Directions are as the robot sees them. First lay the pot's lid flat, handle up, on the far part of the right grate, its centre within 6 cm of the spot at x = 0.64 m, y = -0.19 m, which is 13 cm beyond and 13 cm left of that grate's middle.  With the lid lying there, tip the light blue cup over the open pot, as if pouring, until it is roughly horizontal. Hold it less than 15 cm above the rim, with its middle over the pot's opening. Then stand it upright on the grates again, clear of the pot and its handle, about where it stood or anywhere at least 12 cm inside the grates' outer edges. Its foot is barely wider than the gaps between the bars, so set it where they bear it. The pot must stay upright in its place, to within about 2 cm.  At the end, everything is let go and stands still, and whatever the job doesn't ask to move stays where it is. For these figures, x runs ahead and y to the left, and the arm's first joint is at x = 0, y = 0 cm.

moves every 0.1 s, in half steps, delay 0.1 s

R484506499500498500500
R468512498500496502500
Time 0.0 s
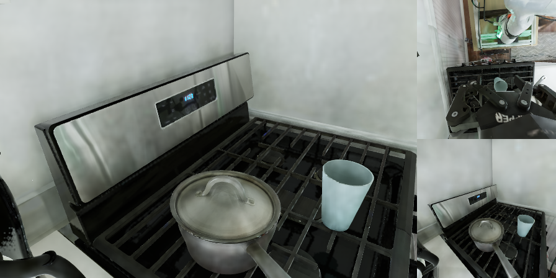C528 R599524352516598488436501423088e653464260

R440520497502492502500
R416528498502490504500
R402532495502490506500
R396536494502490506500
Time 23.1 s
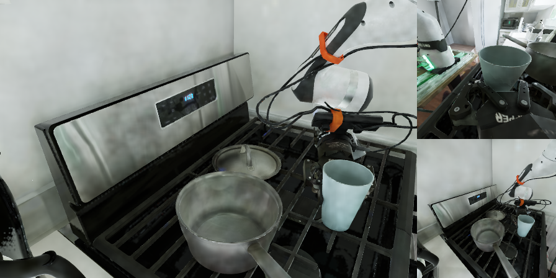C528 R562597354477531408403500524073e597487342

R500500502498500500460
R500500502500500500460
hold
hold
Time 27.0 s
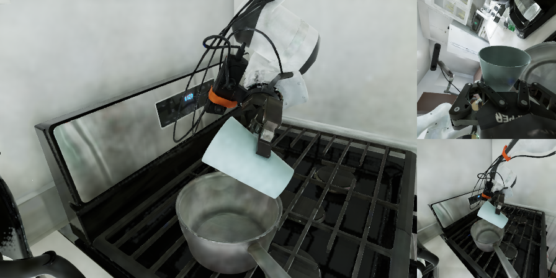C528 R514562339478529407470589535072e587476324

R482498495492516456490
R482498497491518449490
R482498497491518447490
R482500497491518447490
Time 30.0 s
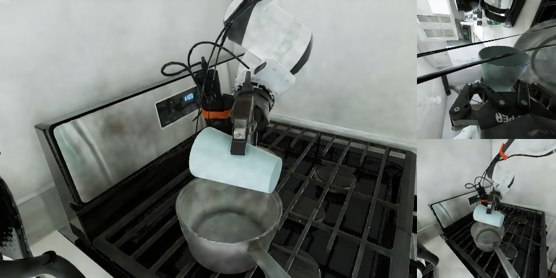C528 R509562338477531408508595530072e585477323

R506502496530458620490
R508502498531456624490
R512502501531456626490
R514502501528462608490
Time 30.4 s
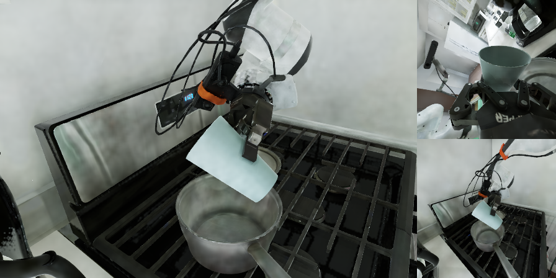C528 R508562337476530408450577539072e586477323

R516502501523466589490
R516502501520472571490
R514502501517474563490
R520502501517476557490
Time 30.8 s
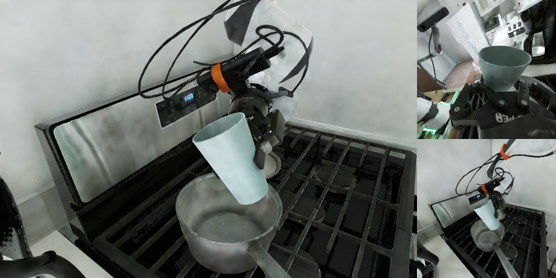C528 R508562337475530408417543536072e587476324

R526504503515478555490
R554504509515478551490
R577504514515480549490
R599502517512484539490
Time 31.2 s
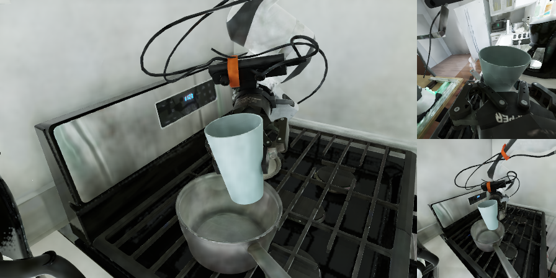C528 R510562338476530408406517530072e588476325

R611498518506488528490
R615494516505490520490
R590492509501490512490
R590492507500490508490
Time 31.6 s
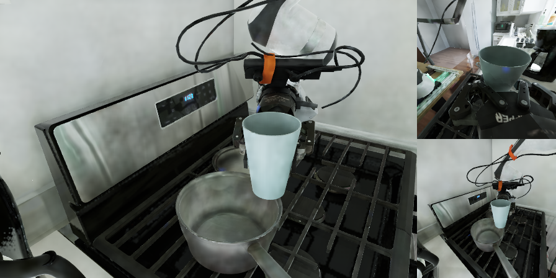C528 R523564342475532409404503528072e593473325

R596494505500490506490
R608496508498490504490
R590494507498492504490
R590504509498494504490
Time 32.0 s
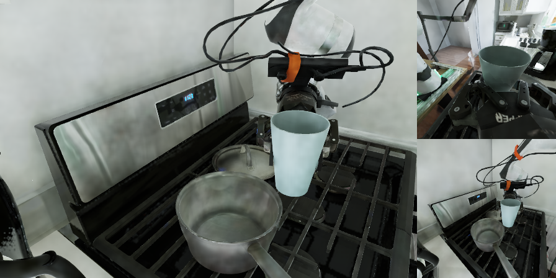C528 R534564344475532409404501526072e597472325

R592516509498494504490
R600526509498492504490
R582520506496492504490
R574532506496494504490
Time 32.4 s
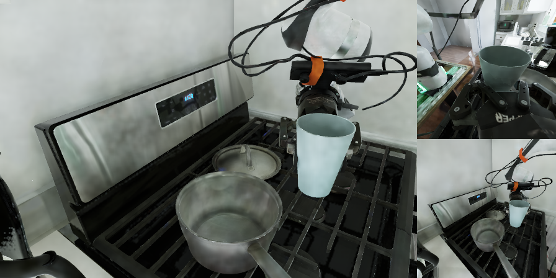C528 R545567346475533409404501527072e600471325

R568548508498492502490
R572566510498492502490
R558560509498492502490
R550572511498494502490
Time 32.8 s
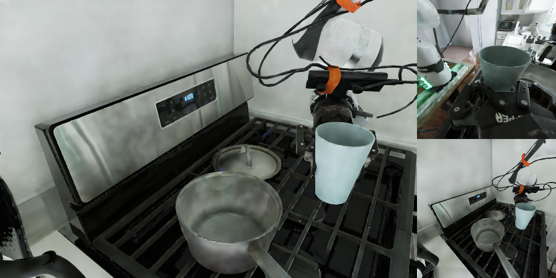C528 R553573346475532409404501526072e601472327

R542578510498494502490
R538582510500492502490
R534572510498492502490
R528564507498492504490
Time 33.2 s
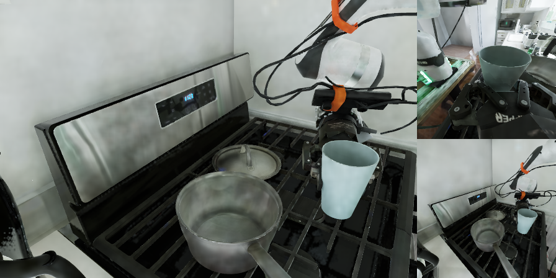C528 R557583347475532409404501527072e599476331

R524554509498492504490
R519546511500492504490
R515540513500492502490
R513534513500494502490
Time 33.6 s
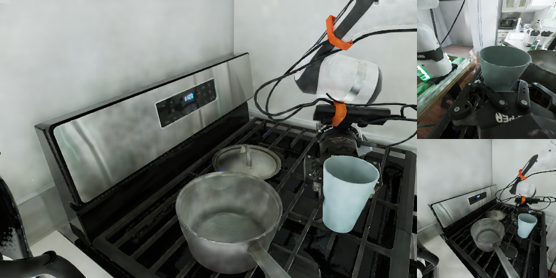C528 R559590346475532409404501527072e598479334

R513530515500494504490
R511528515500492504490
R511528513498492504490
R509528513498492504490
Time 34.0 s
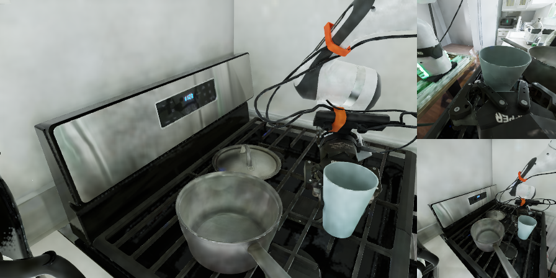C528 R559593346475532409404501527072e597480336

R509524513498494504490
R509520513500494504490
R507514514500494504490
R507510514500494504490
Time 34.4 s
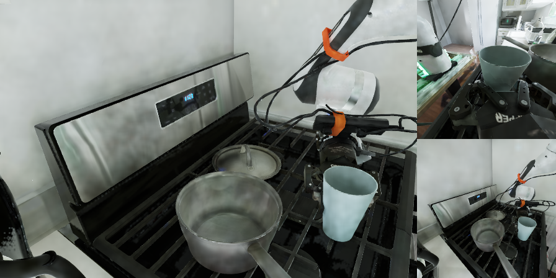C528 R560595346475532409404501527072e596482337

R507508512498494504490
R507508512498494504490
R507508510498494504490
R508504506498494502490
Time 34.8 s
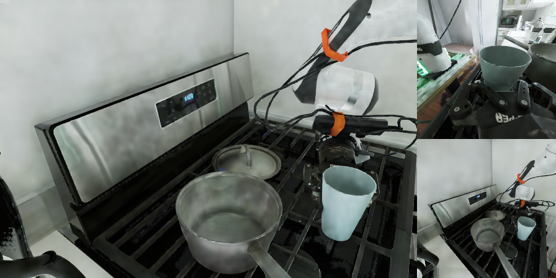C528 R560596347476533409403500526072e596482337

R506500502
R504498500
R504498500
hold
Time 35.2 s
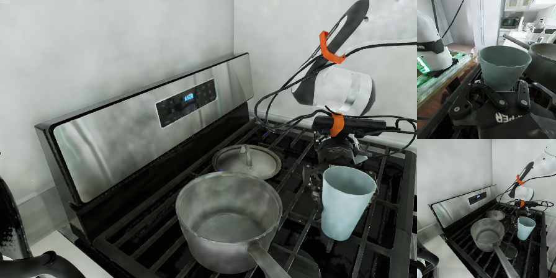C528 R560597348477532408403500524072e596484339

hold
hold
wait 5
R500498498498500500515
R500498498498500500515
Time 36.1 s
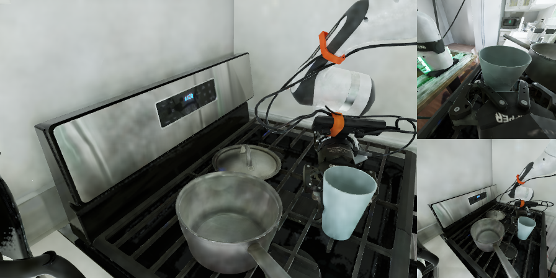C528 R561597348478532408403500523072e596484339

R500498498500500500515
R500498500500500500511
hold
hold
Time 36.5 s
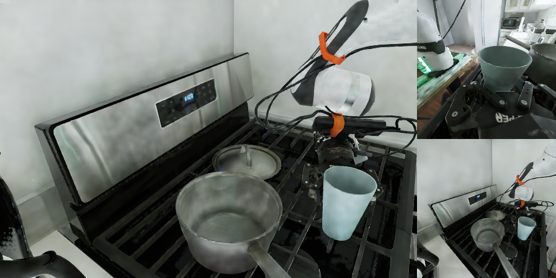C528 R561596348478531408403500523087e596484339

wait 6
R503494516
R508488534
R516464569
R525444599
R525414599
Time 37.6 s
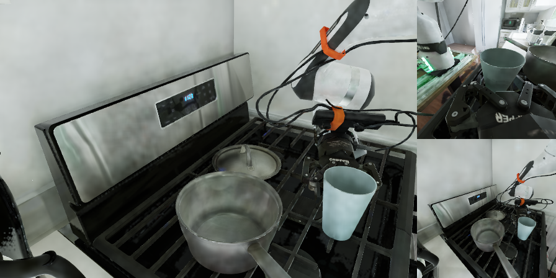C528 R562593353478532408403499523087e597484339

R519392587
R509406555
R500424528
R496456508
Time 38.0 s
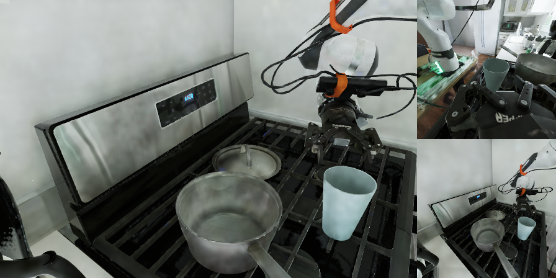C528 R565578365477531408403498524087e601484341

R496480500
R496494496
R496500496
R496502496
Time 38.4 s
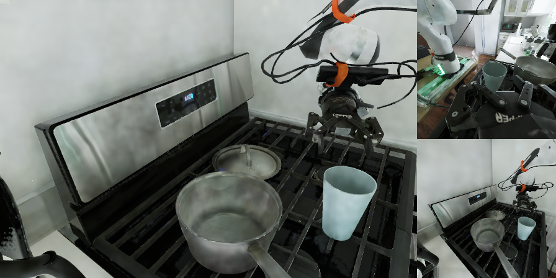C528 R565574366477531408403498523087e601482340

R496502496
R496502496
R496502496
R496502498
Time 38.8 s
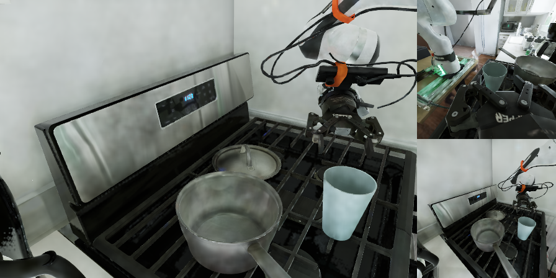C528 R565574366477531408403500524087e601482340

R496502498
hold
hold
hold
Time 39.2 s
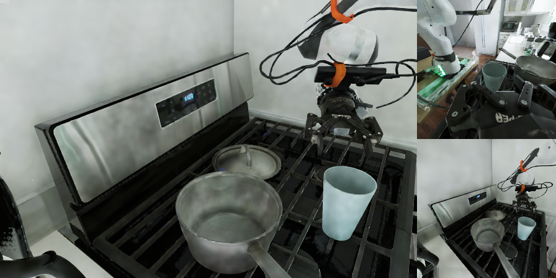C528 R565574365478531408403500523087e601482340

hold
hold
hold
hold
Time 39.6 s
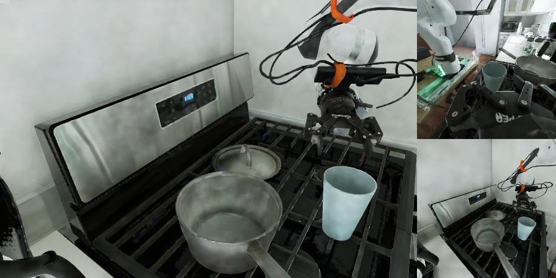C528 R565574365478531408403500523087e601482340

hold
hold
hold
hold
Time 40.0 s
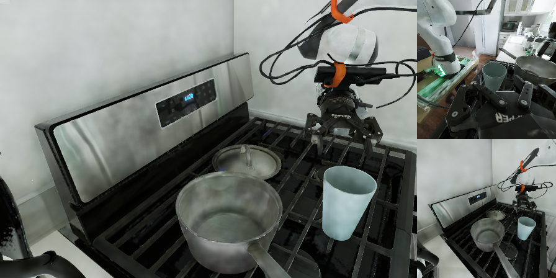C528 R565574365478531408403500523087e601482340

hold
hold
hold
hold
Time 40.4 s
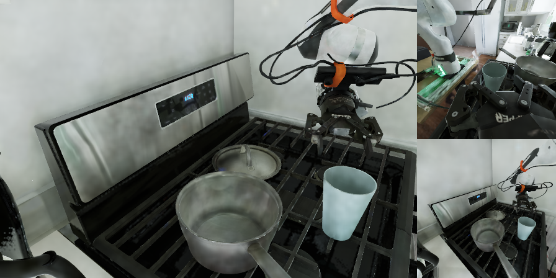C528 R565574365478531408403500523087e601482340

done
